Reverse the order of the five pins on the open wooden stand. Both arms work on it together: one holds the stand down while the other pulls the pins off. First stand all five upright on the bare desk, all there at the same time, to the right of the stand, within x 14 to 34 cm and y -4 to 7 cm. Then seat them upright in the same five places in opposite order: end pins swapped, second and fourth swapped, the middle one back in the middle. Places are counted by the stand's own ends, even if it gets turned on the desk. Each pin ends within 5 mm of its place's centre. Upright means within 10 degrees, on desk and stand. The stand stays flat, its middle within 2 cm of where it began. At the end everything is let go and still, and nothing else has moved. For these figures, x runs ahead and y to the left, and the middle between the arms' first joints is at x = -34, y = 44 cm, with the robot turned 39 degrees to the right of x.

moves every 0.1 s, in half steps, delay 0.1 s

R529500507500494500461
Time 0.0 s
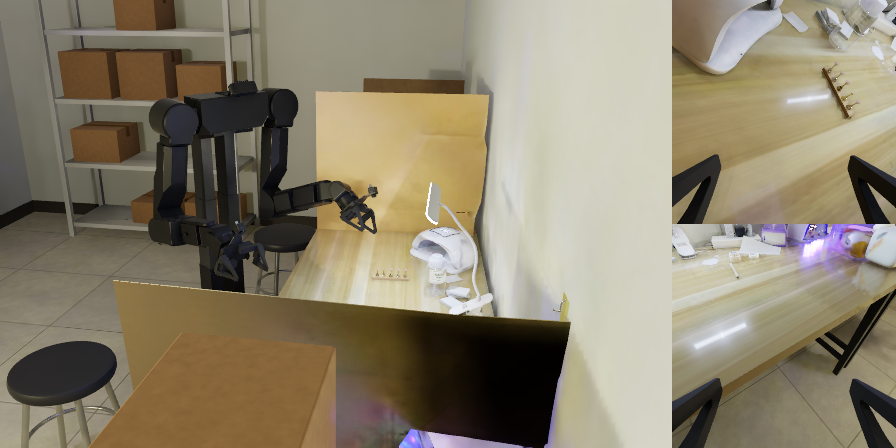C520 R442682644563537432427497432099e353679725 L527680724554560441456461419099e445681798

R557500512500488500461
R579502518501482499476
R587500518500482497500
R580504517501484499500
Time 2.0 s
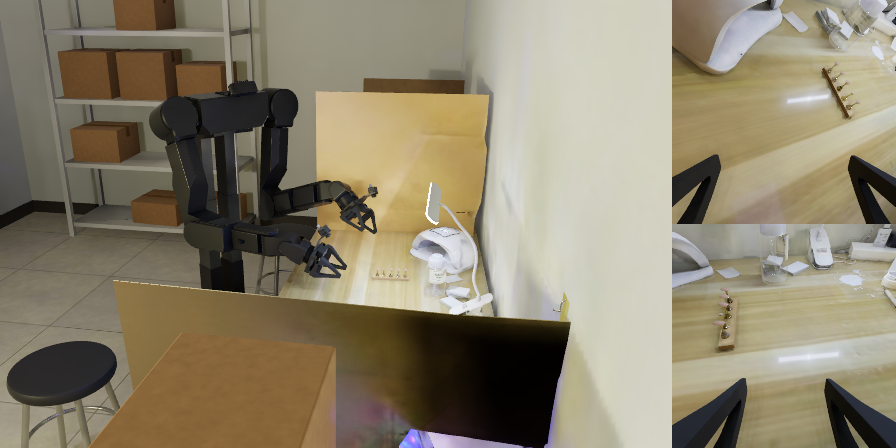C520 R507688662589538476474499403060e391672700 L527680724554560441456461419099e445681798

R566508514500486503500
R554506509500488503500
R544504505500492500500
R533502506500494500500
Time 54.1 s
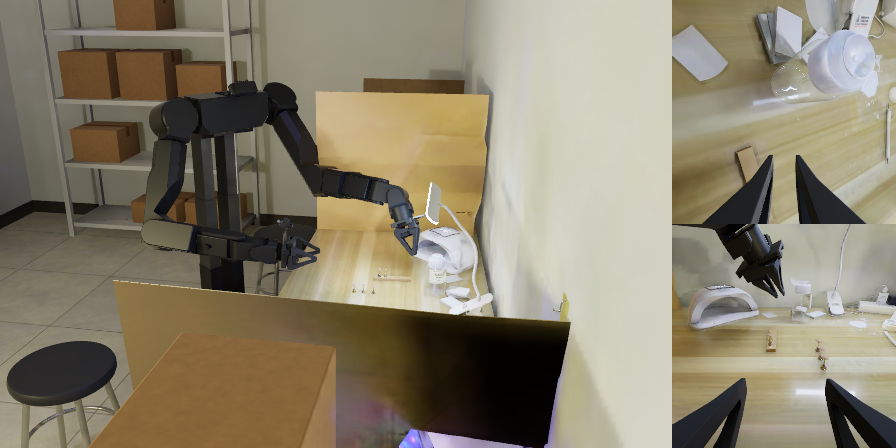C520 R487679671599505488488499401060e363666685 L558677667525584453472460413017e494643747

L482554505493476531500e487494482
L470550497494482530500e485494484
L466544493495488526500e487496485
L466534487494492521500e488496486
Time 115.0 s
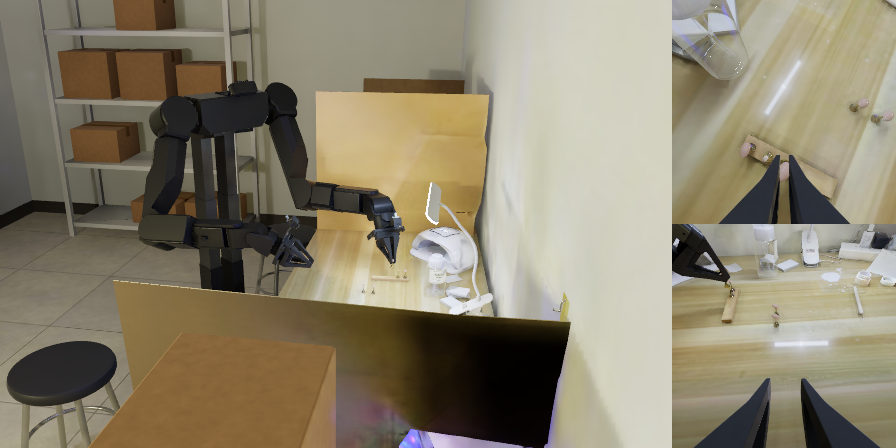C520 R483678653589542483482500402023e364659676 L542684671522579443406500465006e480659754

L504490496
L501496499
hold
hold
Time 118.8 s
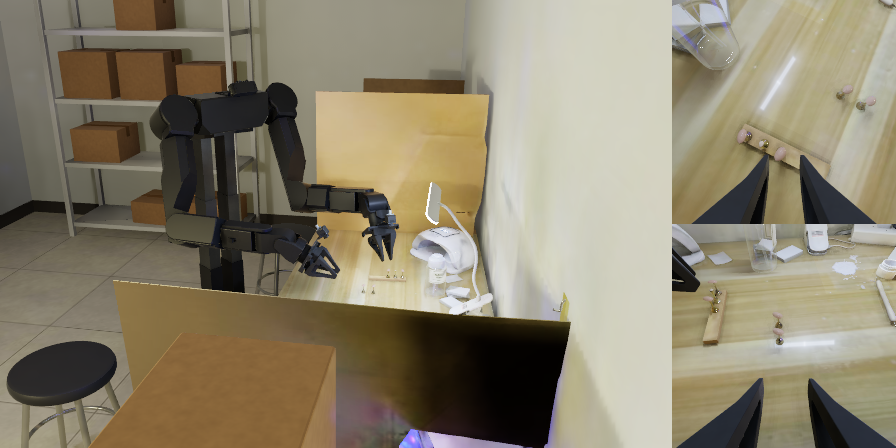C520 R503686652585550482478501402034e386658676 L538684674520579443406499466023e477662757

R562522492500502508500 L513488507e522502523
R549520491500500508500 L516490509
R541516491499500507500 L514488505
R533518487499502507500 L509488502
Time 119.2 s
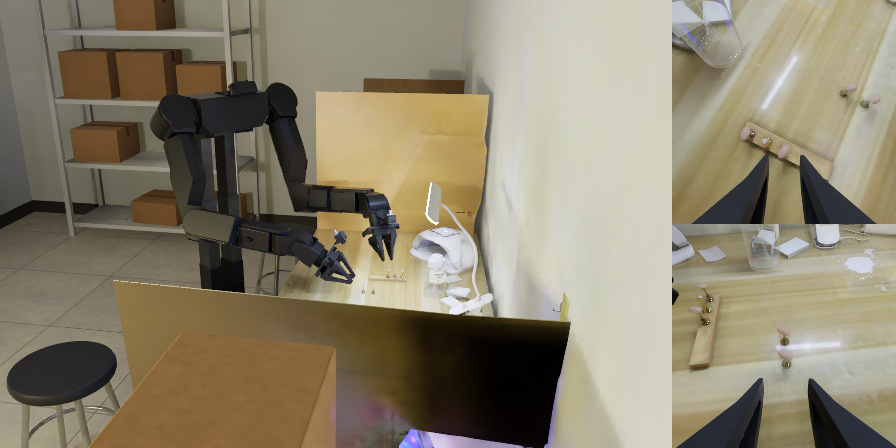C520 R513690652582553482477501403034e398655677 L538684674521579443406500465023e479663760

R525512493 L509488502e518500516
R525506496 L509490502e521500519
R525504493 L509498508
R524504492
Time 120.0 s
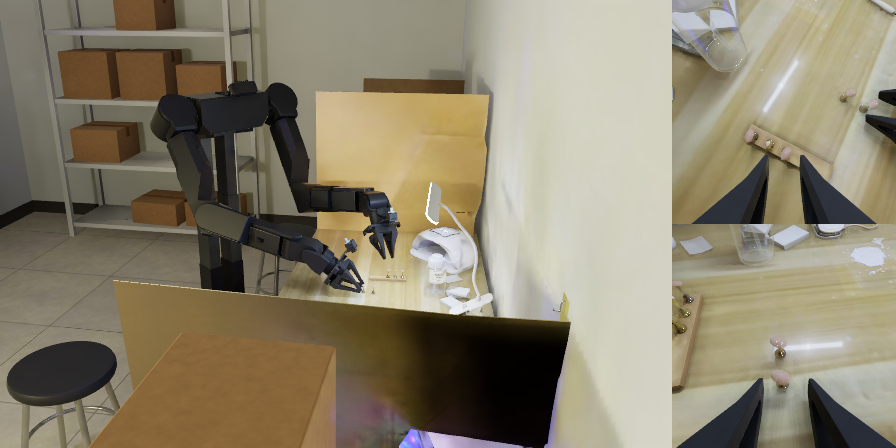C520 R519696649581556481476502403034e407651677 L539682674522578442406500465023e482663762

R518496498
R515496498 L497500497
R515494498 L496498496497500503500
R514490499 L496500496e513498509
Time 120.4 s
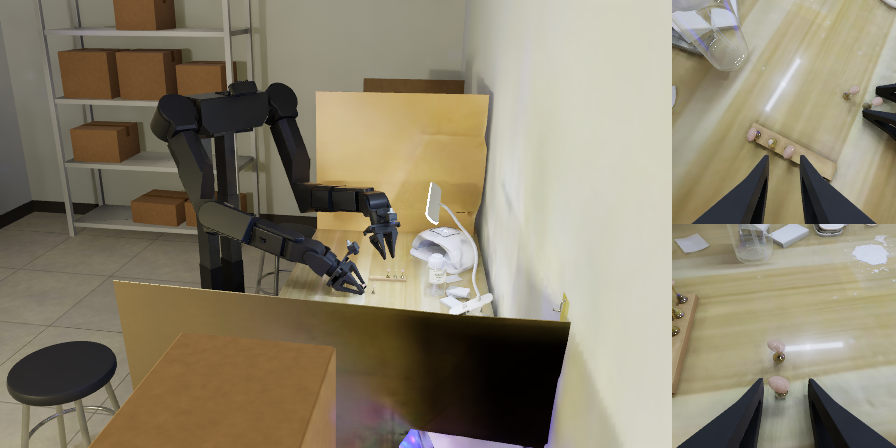C520 R521697649581556481476502403034e409649677 L539682675523579442406501465023e483663763

R511490500 Le513498509
R511488500 L502504504
R511488500 L500504503
R511488500 L497504500
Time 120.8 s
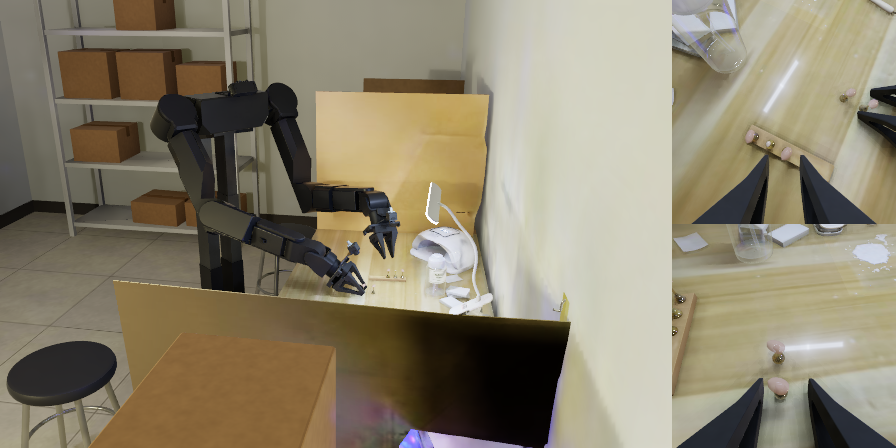C520 R521697649581556481476501403034e410649677 L539682674522578442406500465023e484662764

R510488501
R504494501
hold
hold
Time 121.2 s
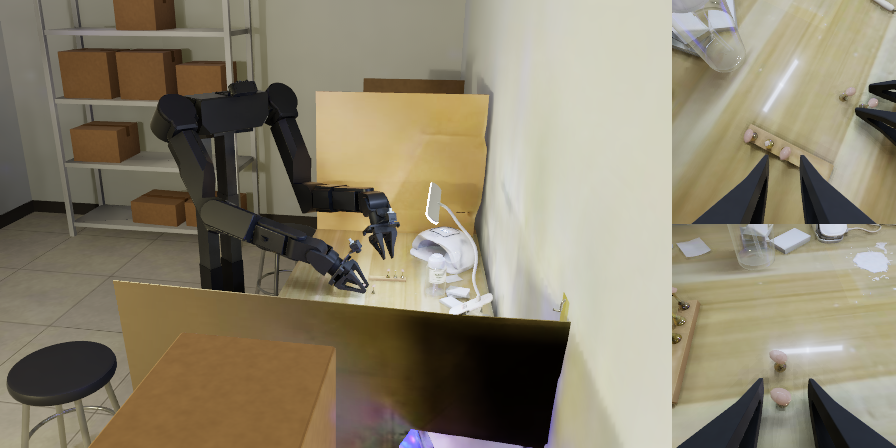C520 R522696649581556481477501403034e411648677 L539682674522578442406500465023e484663765

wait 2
L503498503501496499500e497502500
L511490515500484497500e486508501
L517478529500470494500e470516500
L519462542495458493500e456520497
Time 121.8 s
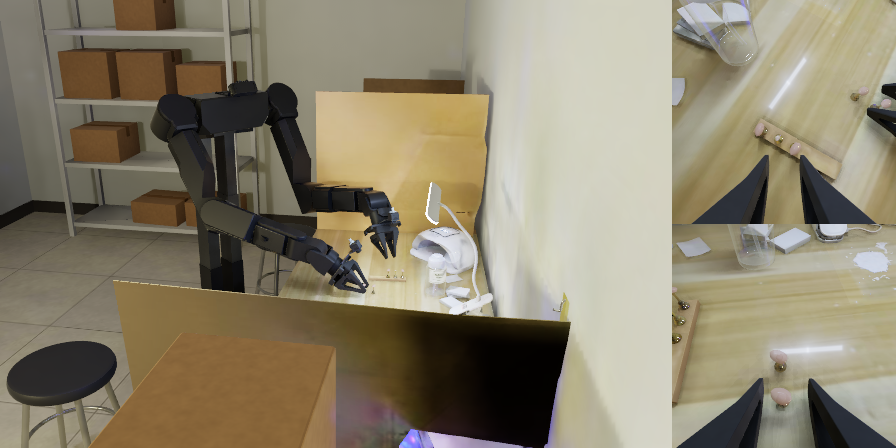C520 R522696649581556481477500403034e411648677 L542682678528579446410502456023e483664765

L512450549491452495500e446522494
L509444560488448495500e445522495
L508448565487450496500e449520499
L502456557487462496500e457514499
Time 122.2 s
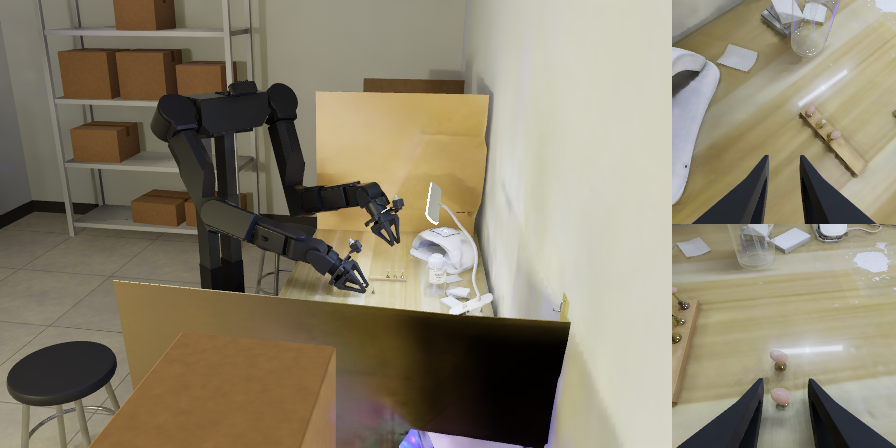C520 R522696649581556481477500403034e411648677 L546675690548577458432503427023e474668765

L499468534491476498500e470508497
L498482514496490499500e484504496
L497490500
L499494499
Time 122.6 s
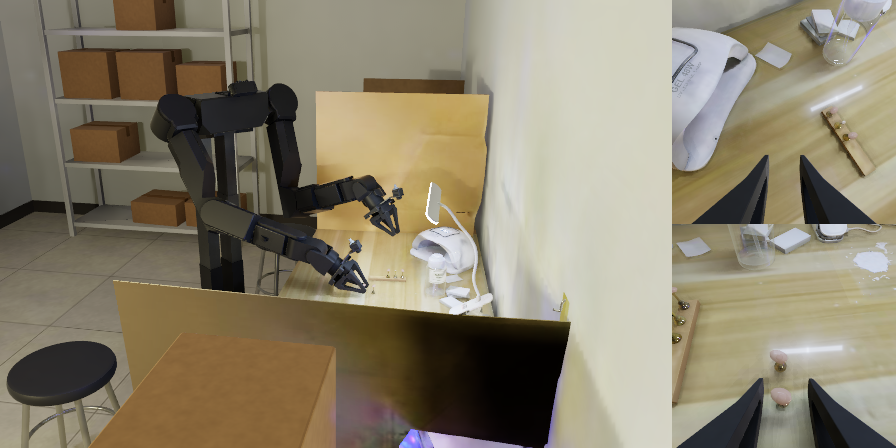C520 R522696649581556481477500403034e411648677 L546671697555575463443501418023e470669766

L497496497
L496496499
L496496499
L499496499
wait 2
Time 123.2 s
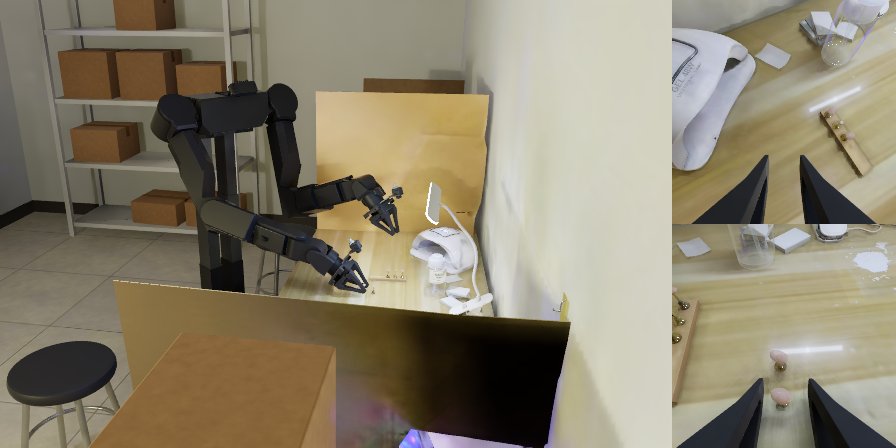C520 R522696649581556481477500403034e411648677 L546671696555574462443500418023e469669765

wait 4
R500502500500500500466
R500502500500500500466
R500500500500500500481
R500500500500500500493
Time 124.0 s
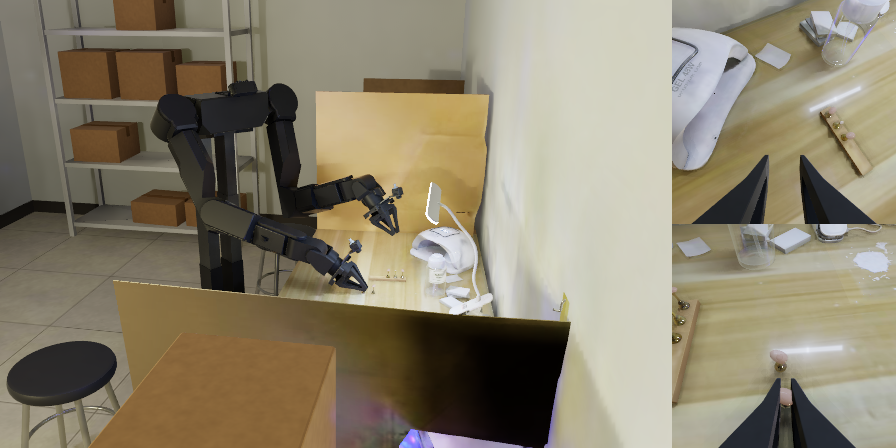C520 R522696649581556481477500403007e411648677 L546671697555574462443500418023e469669765

R500500500500500500493
R500500500500500500493
R497490500498500496493
R493480499498500493493
R499466518500498494493
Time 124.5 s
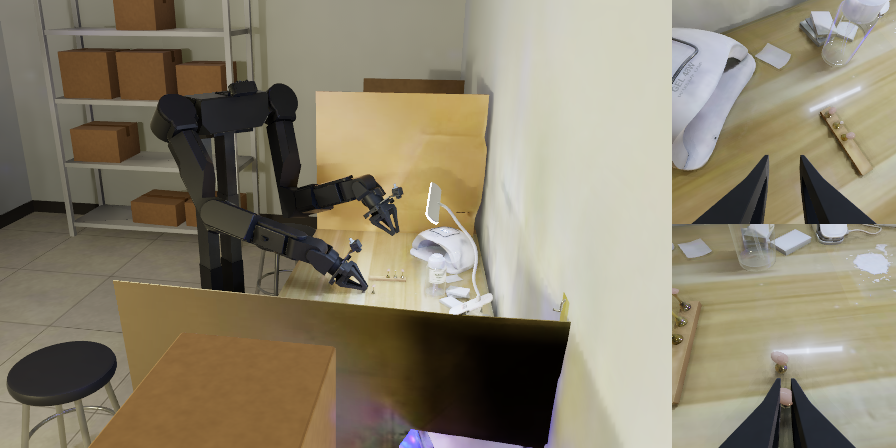C520 R523694649582554481477500403007e411648677 L546671697555574462443500418023e469669765

R497468533503498500493
R514474556503496500493
R531474567501494496493
R538478571503492497493
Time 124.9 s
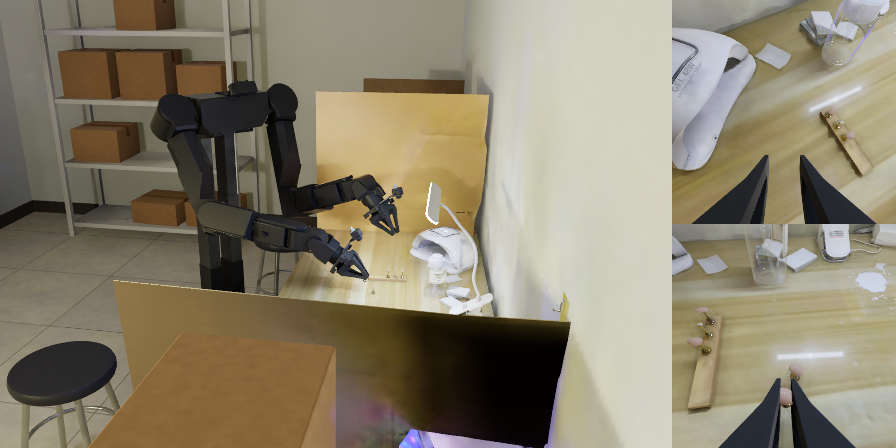C520 R524688653582554481478499402007e410650678 L546671697555574462443500418023e469669765

R544494579504492498493
R536504564503494500493
R527512547
R518518530
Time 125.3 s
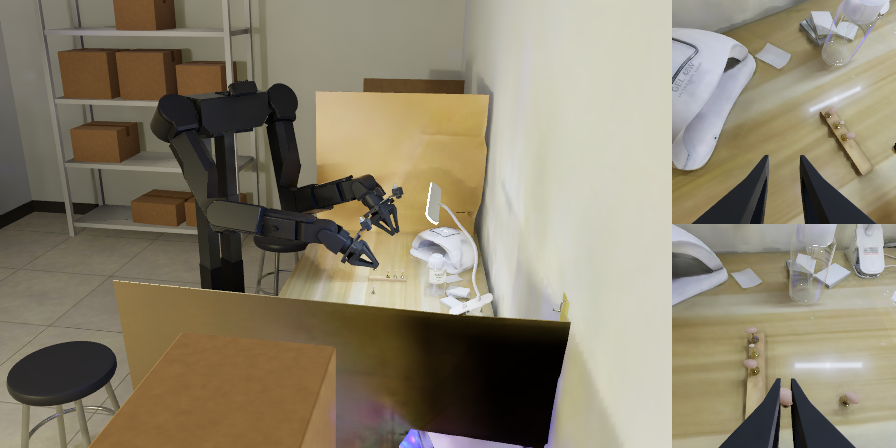C520 R531685666583553485483500402007e415650682 L546671697555574462443500418023e469669765

R512516519500500503493
R512512519
R513510515501498501493
R515510514e517484499
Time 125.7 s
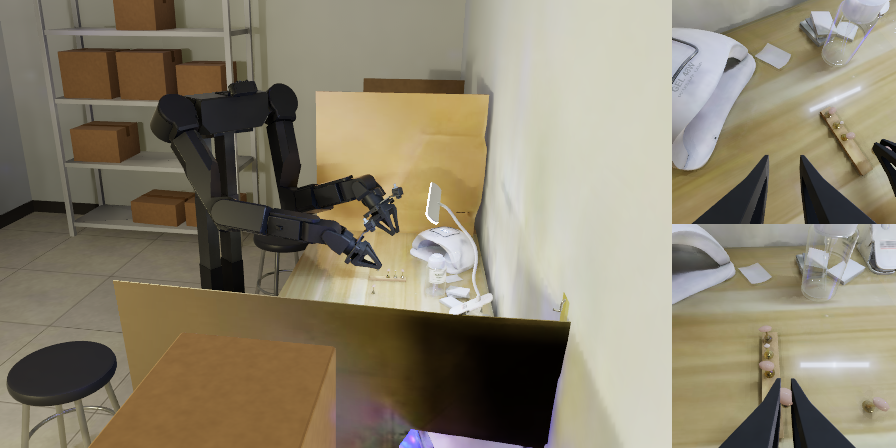C520 R534688669583554486483500401007e418650684 L546671697555574462443500418023e469669765

R515506511e518482498
R514500508
R514502508500498500493
R512502511
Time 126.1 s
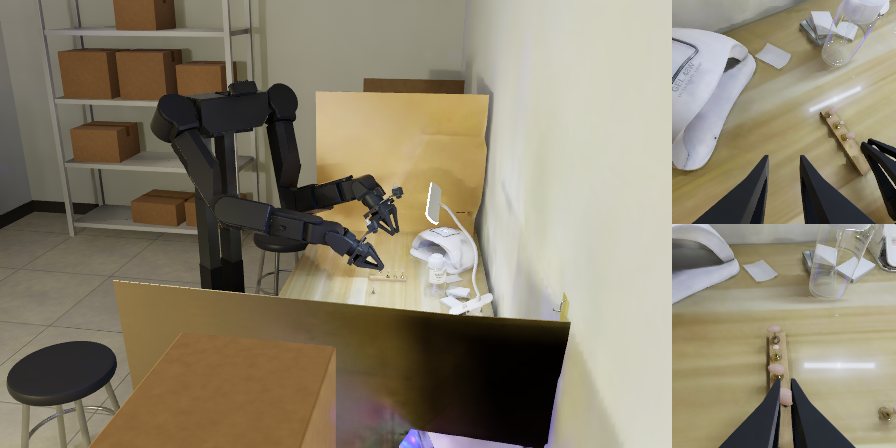C520 R536690671583555487484500401007e420648684 L546671697555574462443500418023e469669765

R509500505
R506496503
R504496501
R506494503
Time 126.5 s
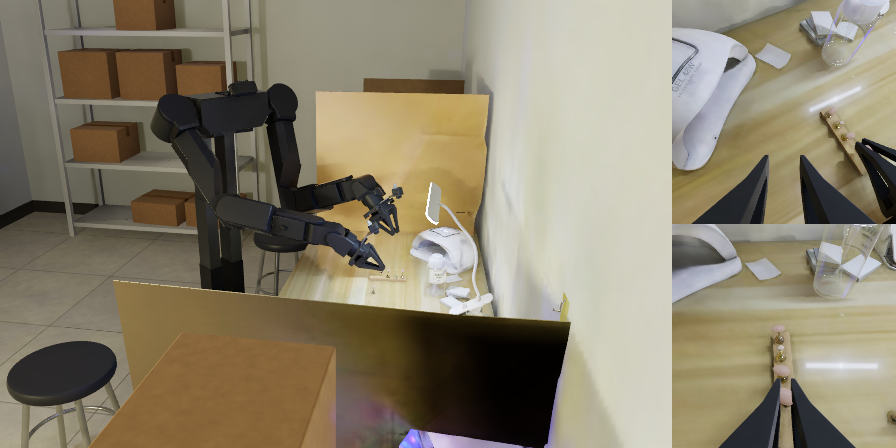C520 R536690672582555487484500401007e421647685 L546671697555574462443500418023e469669765

R506494503
R506494503
R504498501
hold
hold
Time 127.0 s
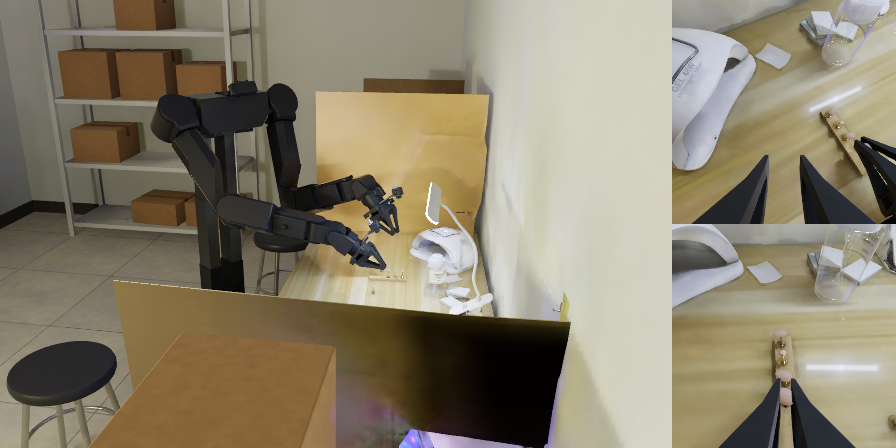C520 R537690672583555487485500401007e422647685 L546671697555574462443500418023e469669765

hold
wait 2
R497510500e500500500
R493530499e500500500
R489540498e500500500
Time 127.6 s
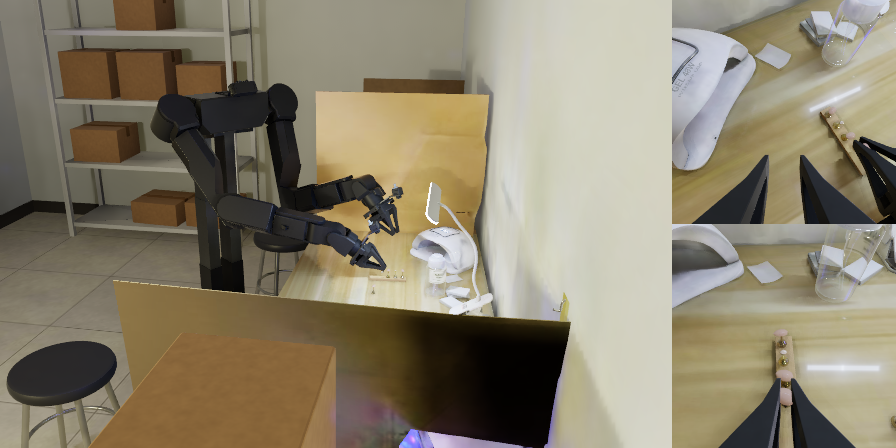C520 R537690673583554487485501401007e422647685 L546671697555574462443500418023e469669765

R488530495e500500500
R494514497
R494506497
R494506497
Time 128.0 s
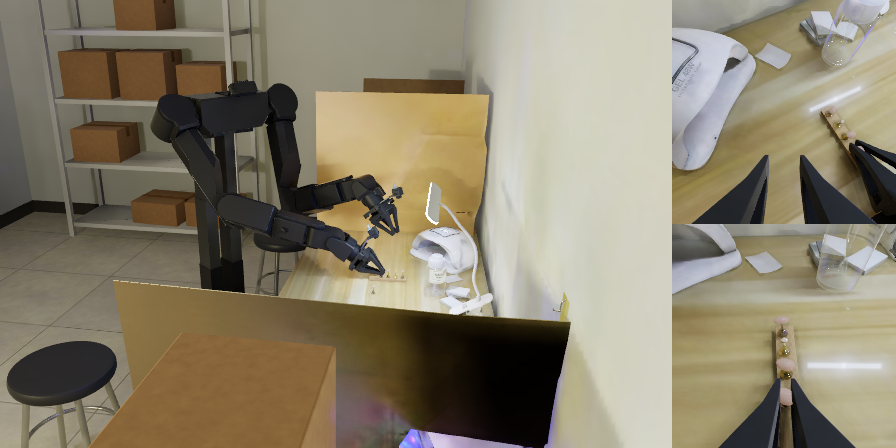C520 R536694673583554487485500401007e422647685 L546671697555574462443500418023e469669765

R496506499
R496506499
R496506499
R496506499
R496506499
R497504500
hold
hold
R500502500500500500525
R500502500500500500525
R500502500500500500520
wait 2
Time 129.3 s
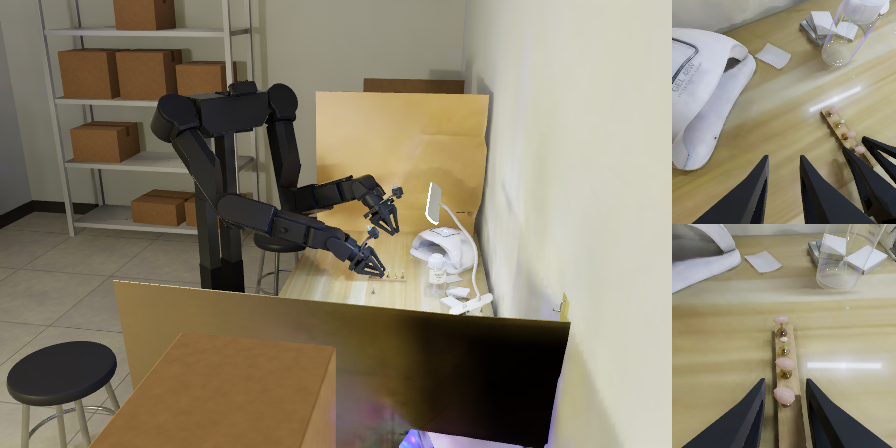C520 R536694673583554487485500401030e422647685 L546671697555574462443500418023e469669765

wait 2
R487484505501500501500
R474470511
R477448516
R479448516
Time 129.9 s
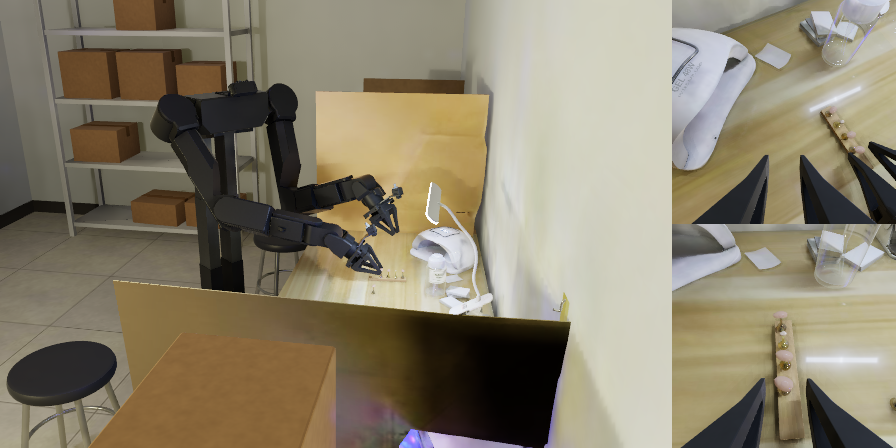C520 R533692673581557487484500401031e419648683 L546671697555574462443500418023e469669765

R482450487500500494500
R476458456500502494500
R478478453500506497500
R475486442500508497500
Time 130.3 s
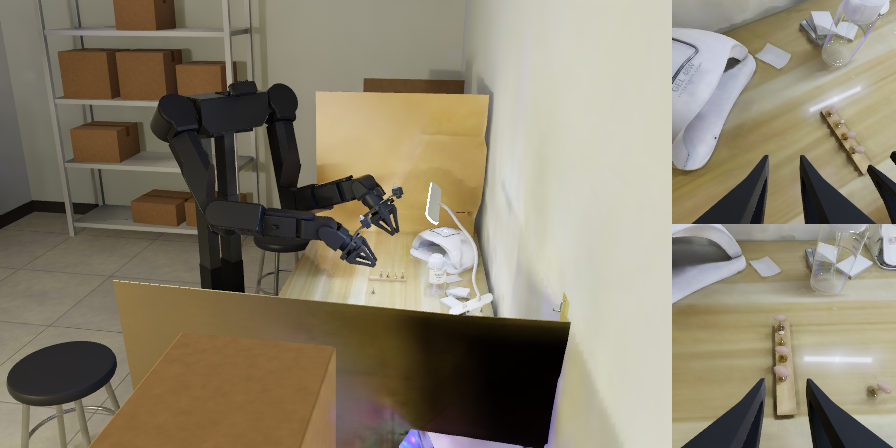C520 R529686671581557487485499401031e413650680 L546671697555574462443500418023e469669765

R477490443501504496500
R472492433501506496500e473486467
R468504411500510497500
R477510410496508499500
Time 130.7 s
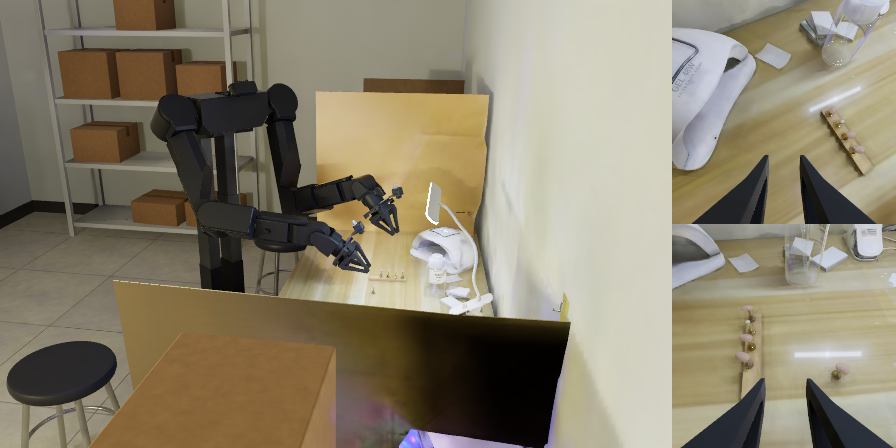C520 R524687661582556486482501402031e409649676 L546671697555574462443500418023e469669765

R487514434499506501500
R505518459501506501500
R519514468500506500500
R522508482
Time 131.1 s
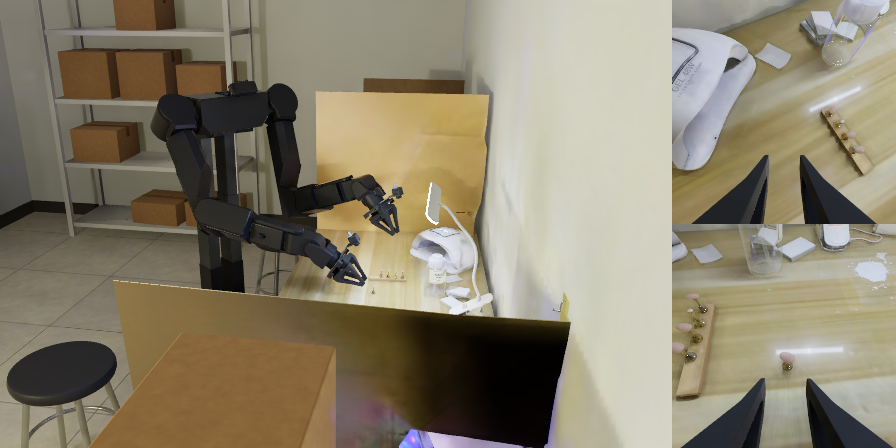C520 R521692650581556482478500402031e409646673 L546671697555574462443500418023e469669765

R530500500
R527500500
R521500498
R520498496
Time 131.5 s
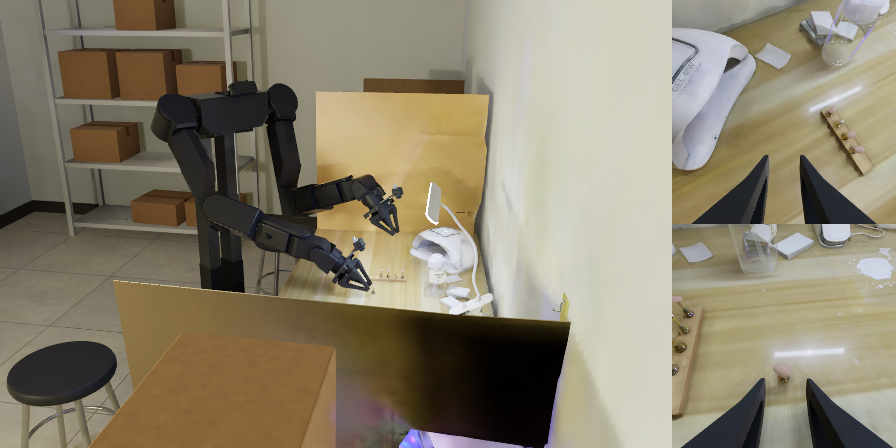C520 R525695649581556482477501403031e414643675 L546671697555574462443500418023e469669765

R521498498
R520496499
R517494499
R515494498
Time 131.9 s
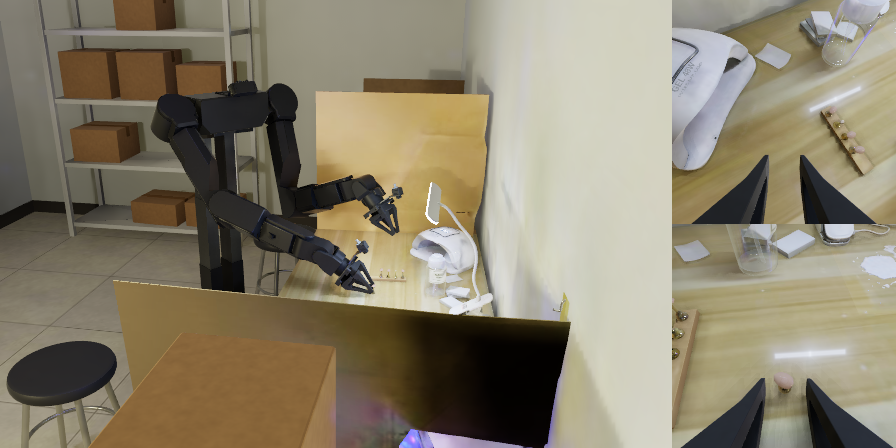C520 R527696649581556482477501403031e418641676 L546671697555574462443500418023e469669765

R515494498
R515490498
R513488501
R510488501
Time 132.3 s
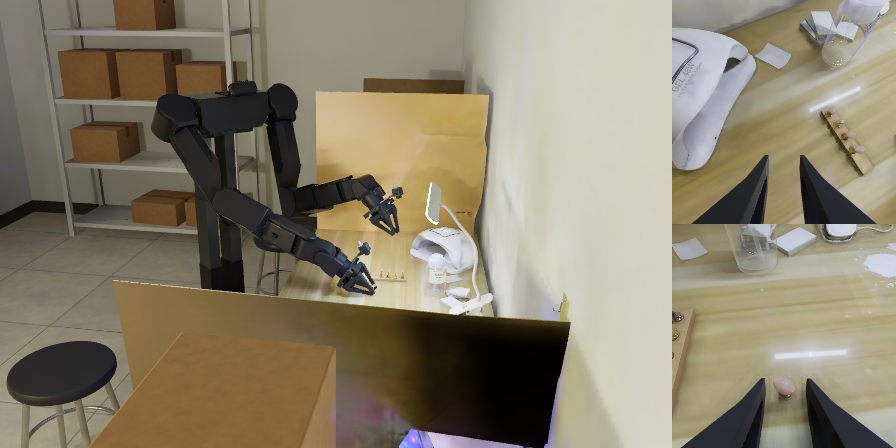C520 R528698649580556482477501403031e421640677 L546671697555574462443500418023e469669765

R508486500
R510486501
R508486500
R508486500
R509490502
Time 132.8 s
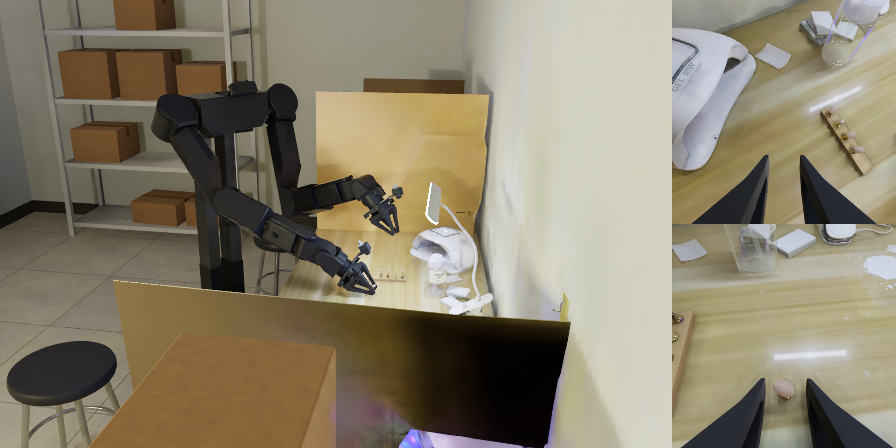C520 R529697648581556481477500403031e421639677 L546671697555574462443500418023e469669765

R506494503
hold
hold
hold
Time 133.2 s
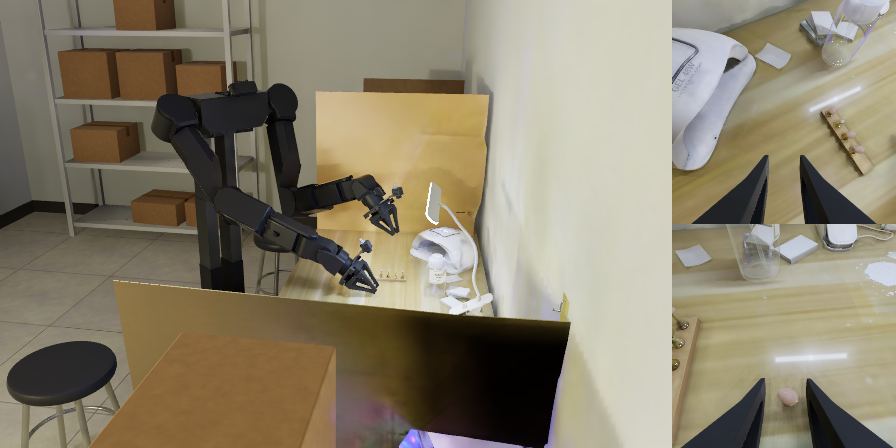C520 R530696649581556482478500403031e422639677 L546671697555574462443500418023e469669765

hold
R497500497500500500469
R497500497500500500469
R499500499500500500483
R500500500500500500493
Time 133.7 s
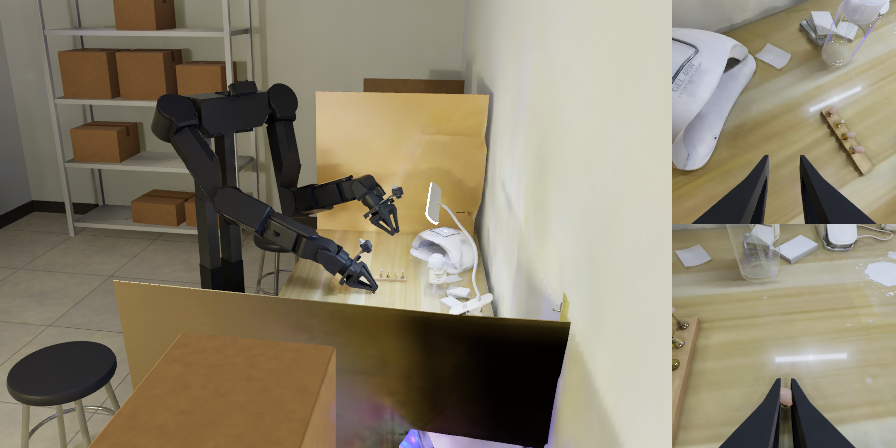C520 R530696649581556482478500403007e422639677 L546671697555574462443500418023e469669765

R500500500500500500493
R500500500500500500493
R496490499500500497493
R493480499498502493493
R491470516501500493493
R484480537504496498493
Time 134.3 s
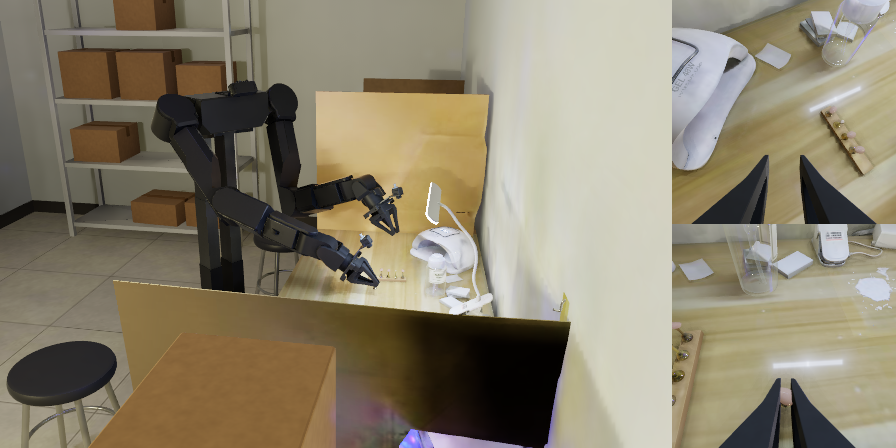C520 R530691648582553480477499403007e420640676 L546671697555574462443500418023e469669765

R487488567506494500493
R493486578504494498493
R497488571503492497493
R501500561503494500493
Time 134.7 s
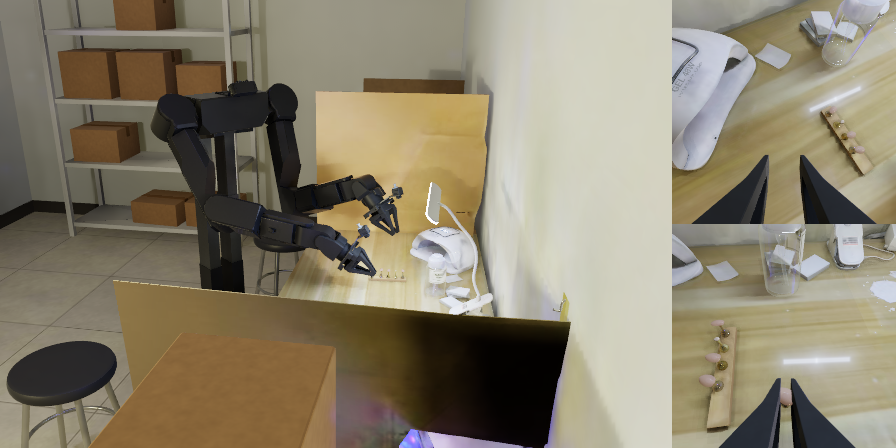C520 R529687658582554483480500402007e414645676 L546671697555574462443500418023e469669765

R499514548
R501520552504496501493
R502524557504494501493
R503518552504494501493
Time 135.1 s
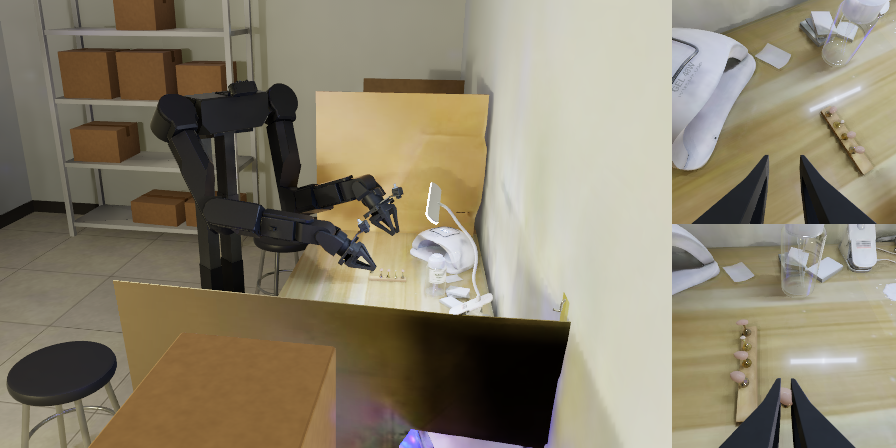C520 R529686664582555484481499402007e413647678 L546671697555574462443500418023e469669765

R503514538
R504514531
R507518528
R508520529
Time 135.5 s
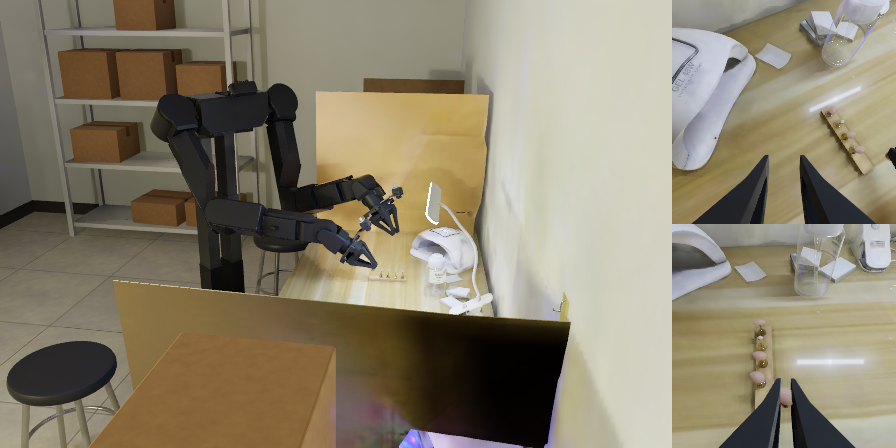C520 R530686668583554485483500401007e414648679 L546671697555574462443500418023e469669765

R508524527e513496507
R505526521500498503493e512494505
R502520513
R506502503
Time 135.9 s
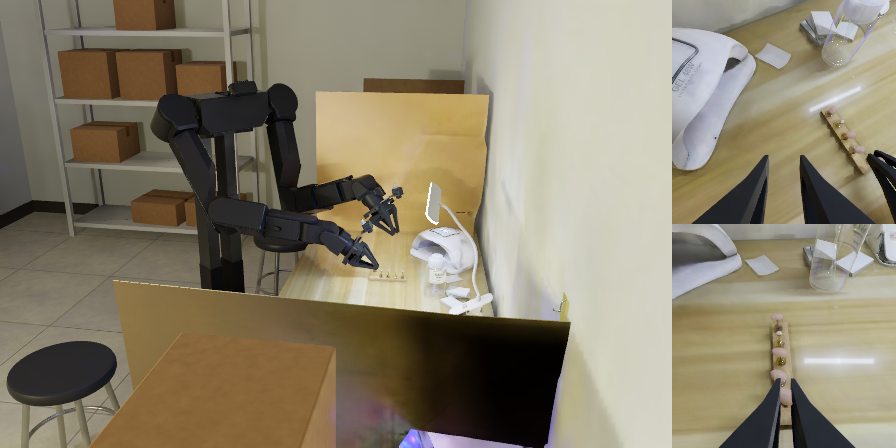C520 R531689672582555487484500401007e416648680 L546671697555574462443500418023e469669765

R506498505
R506500505
R504500504
R503500503
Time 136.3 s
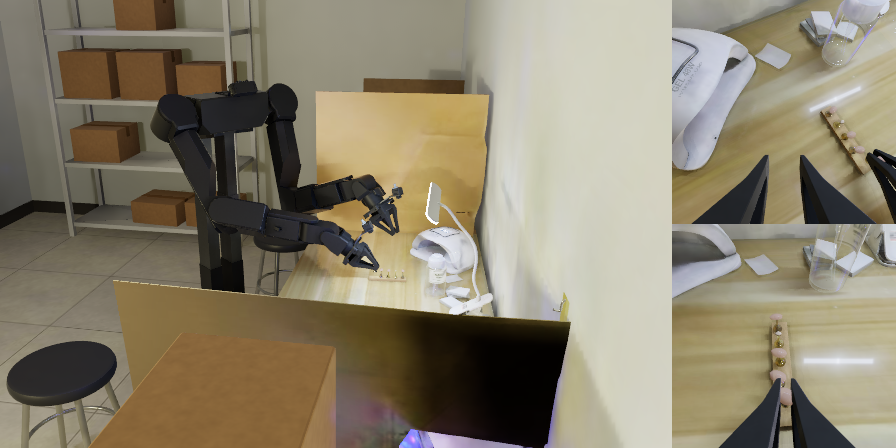C520 R532690672582555487484500401007e416648680 L546671697555574462443500418023e469669765

hold
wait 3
R499512501e501500501
R494532500e501500501
R490542502e501500501
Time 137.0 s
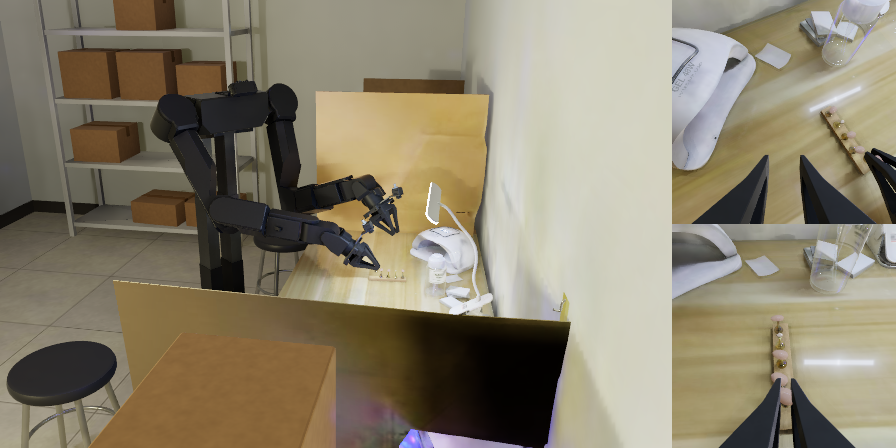C520 R532690672583554487484500401007e417647681 L546671697555574462443500418023e469669765

R490532499e500500500
R493514499
R496508499
R496508499
